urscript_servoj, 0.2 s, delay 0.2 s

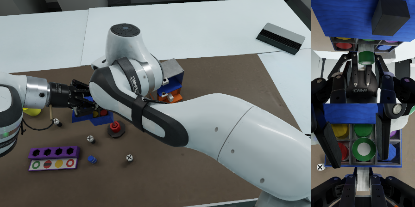R joints 60 25 -23 -81 24 112 -62, 497 122 221, -4 28 -96, 100 9 -1, 19. L joints -30 -20 12 -134 -54 130 -87, 490 160 288, 19 -75 -64, 97 25 0, 42. Camera 145 -5 810, 51 -5 -86, -10 -99 0
servoj([1.0408, 0.4289, -0.3996, -1.4192, 0.4157, 1.9629, -1.0773]) # right
rq_move(199) # right
servoj([-0.5247, -0.3435, 0.2021, -2.3448, -0.9458, 2.2615, -1.5206]) # left
rq_move(134) # left

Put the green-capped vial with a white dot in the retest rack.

rq_move(255) # right
servoj([-0.5264, -0.3150, 0.2068, -2.3452, -0.9646, 2.2708, -1.4922]) # left
rq_move(135) # left
